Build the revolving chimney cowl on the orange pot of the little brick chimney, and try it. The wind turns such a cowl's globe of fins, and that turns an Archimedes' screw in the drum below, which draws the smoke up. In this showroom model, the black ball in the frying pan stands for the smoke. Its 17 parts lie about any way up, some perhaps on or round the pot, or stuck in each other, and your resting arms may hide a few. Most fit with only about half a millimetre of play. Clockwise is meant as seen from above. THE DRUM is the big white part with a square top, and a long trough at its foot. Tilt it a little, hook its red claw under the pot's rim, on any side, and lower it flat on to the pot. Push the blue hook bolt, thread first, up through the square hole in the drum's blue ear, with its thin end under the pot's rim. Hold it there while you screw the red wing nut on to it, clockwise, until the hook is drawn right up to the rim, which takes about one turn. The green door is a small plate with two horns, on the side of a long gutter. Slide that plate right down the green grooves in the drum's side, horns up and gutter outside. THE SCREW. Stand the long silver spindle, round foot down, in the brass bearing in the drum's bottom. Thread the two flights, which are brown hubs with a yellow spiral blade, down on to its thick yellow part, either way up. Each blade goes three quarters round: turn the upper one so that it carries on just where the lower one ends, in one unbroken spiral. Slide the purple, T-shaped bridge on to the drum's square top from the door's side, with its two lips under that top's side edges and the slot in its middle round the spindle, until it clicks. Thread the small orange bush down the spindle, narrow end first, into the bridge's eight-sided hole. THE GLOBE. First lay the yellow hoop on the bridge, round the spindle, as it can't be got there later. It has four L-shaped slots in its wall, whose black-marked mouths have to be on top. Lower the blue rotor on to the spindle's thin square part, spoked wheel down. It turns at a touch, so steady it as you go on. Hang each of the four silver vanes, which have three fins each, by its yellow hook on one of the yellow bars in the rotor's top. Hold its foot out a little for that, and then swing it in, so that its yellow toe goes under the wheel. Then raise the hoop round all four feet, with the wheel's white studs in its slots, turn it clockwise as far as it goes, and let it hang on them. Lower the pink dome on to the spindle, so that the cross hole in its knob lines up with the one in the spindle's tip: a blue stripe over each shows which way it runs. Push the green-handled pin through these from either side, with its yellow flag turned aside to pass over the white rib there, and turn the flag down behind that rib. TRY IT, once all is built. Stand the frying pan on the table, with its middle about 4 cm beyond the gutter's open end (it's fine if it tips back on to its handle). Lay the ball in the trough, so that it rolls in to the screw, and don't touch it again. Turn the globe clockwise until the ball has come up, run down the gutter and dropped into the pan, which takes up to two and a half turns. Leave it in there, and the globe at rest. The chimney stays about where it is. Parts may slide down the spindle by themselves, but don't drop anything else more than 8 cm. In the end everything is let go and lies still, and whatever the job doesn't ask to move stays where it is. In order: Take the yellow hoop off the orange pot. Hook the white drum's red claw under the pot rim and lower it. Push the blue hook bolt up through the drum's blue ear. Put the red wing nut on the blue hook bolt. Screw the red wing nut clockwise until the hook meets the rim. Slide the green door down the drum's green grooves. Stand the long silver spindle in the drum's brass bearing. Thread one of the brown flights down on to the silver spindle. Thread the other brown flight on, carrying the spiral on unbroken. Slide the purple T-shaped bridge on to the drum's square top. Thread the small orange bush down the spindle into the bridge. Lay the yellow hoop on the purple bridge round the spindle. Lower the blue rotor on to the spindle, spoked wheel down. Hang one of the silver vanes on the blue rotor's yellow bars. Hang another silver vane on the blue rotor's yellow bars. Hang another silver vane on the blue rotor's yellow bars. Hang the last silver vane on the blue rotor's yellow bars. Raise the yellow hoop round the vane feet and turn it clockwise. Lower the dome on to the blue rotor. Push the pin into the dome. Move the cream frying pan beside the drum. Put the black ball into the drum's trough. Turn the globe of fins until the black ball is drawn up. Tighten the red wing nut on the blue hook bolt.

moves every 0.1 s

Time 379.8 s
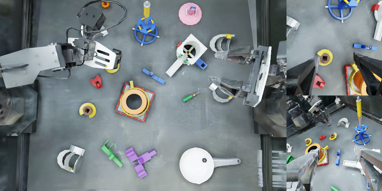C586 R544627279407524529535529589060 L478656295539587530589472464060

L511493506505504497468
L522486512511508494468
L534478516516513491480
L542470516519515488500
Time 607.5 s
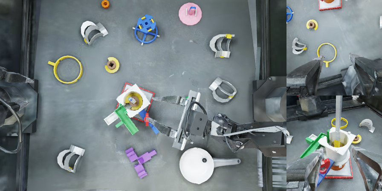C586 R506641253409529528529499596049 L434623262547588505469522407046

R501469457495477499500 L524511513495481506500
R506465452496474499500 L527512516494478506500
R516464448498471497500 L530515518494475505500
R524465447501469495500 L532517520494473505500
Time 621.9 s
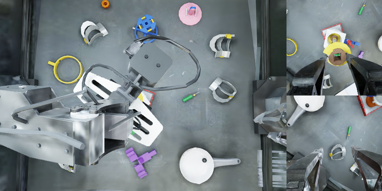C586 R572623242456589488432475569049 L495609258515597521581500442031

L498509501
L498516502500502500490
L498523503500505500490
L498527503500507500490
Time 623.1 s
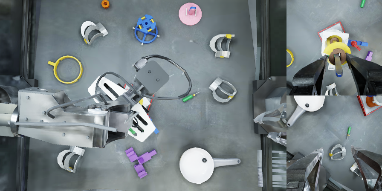C586 R572623242456589488432475569049 L495628257517596520573501431031

L498505505
L498503504
L499503505
L499505505
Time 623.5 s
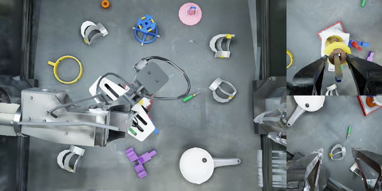C586 R572623242456589488432475569049 L495630257518597519572501431031

L499502504
L499500504
L498499505500499500514
L499498505500499499514
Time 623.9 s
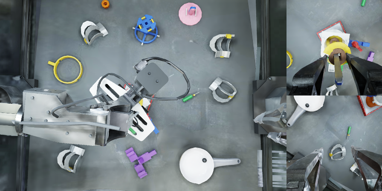C586 R572623242456589488432475569049 L495631257518597519572501431031

L499498505500499499512
L499498505
L499497505
L499497505
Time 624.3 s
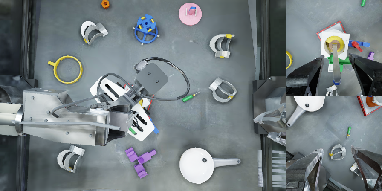C586 R572623242456589488432475569049 L495631257518596519572501431043

L499497504
L499497505
L498498505
L498497505
L498498505
L499498505
L499498505
L499498505
L499498505
L499497505
L499498505
L499497505
L499497505
L499497504
L499497504
L499498505
L499497505
L498498505
L499498505
L499497505
L499497505
L499498505
L499498504
L499497504
L499498505
L499498504
L499499504
R487498494499501498495 L498489501
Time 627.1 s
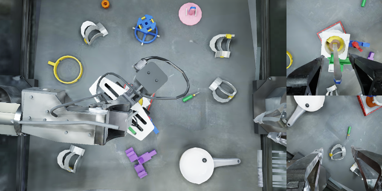C586 R572623242456589488432475569048 L494631258518596519572500431043

R474496488498502497495 L497480498
R461495483498503496500 L496473496
R456496481497505495500 L495470494499499498500
R451500477497505495500 L490475491497499498500
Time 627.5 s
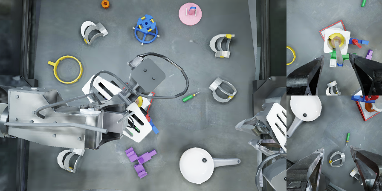C586 R559623237461592489434481572045 L492624257517597519574501432043

R448504475497505495500 L486478490496498498500
R446510473497505495500 L478482489495498496500
R445515473497505495500 L470487489494498496500
R446519473497506496500 L458490490494502495500
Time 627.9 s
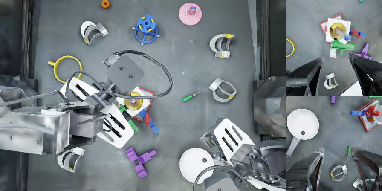C586 R539630229469594489438488577045 L484618254521597514575493434043

R447522473497506496500 L450493494495505495500
R451527473498505496500 L443496495496510494500
R453530474498505497500 L440499496497514494500
R457533476498505497500 L441505496498516494500
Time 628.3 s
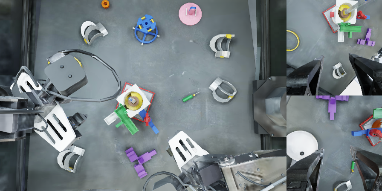C586 R522643221476597490443494582045 L463615253531595507566484426043

R461534477497505497500 L442510497499516494500
R467533480498504498500 L448514497499515494500
R471530482498504499500 L454518498500514495500
R477526484498503501500 L462521498500512496500
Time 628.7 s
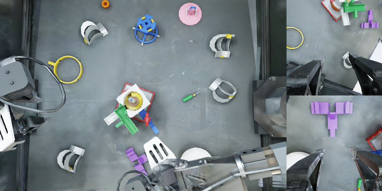C586 R512657216480598491447497585045 L446617252540592501550479416043

R482522486498502501500 L468522498500510497500
R486515489 L476521498500508498500
R489511491 L480520498501507498500
R493500493498501503500 L489515498501505500500
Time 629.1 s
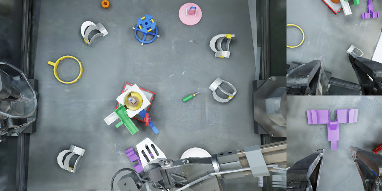C586 R507669213482598491448499586045 L435623252547588497539476411043

R496492494498500503500 L497509499500503502500
R497486495498500503500 L501507498500502503500
R497486495499500503500 L503506499500501503500
R497485496499500503500 L503506499500501503500
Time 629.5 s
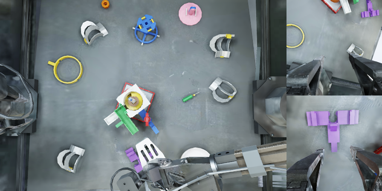C586 R507670213482598491449499586045 L434623251548588496537476411043

R498486496499499503500 L503506499500500503500
R499486496499499503500 L503506499500501503500
R498486496499499503500 L503506499500501504500
R498486496499500503500 L503506499500500504500
R498486496499500503500 L503505499500500503500
R498487496499500503500 L503506500500501503500
R498486496499499503500 L503506499500501504500
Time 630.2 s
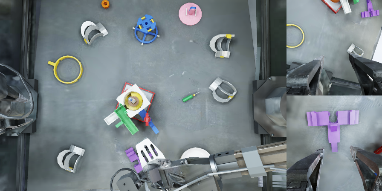C586 R507670212482598491449499586045 L434623251548588496538476411043

R498486497499499503500 L503506499500501504500
R498487496499499503500 L502506500500500504500
R498486497499500503500 L503506500500500503500
R498486496498500503500 L503506499500501503500
R498486496498499503500 L503505499500501503500
R498486497499500503500 L503506499500500504500
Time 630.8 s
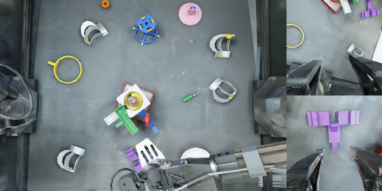C586 R507669212482598490449499586045 L434623251548588496537476411043

R498486497499500503500 L503506499500500504500
R498486497499499503500 L503506499500501504500
R498487497499499503500 L503505500500501503500
R498486497499499503500 L503506499500500503500
R498486496499500503500 L503506500500500504500
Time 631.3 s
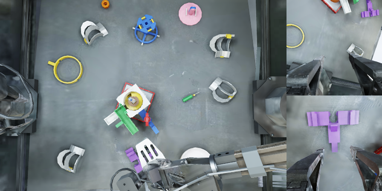C586 R507669212482598491449499586045 L434623251548588496537476411043

R498486496499500503500 L503506499500500503500
R498486496499500503500 L503506499500501503500
R498486496499499503500 L503506499500501503500
R496492495498499503500 L503506499500500504500
R495498493498500503500 L503506499500501504500
R493501492498500504500 L503506500500501504500
R492502491498499504500 L503506499500501504500
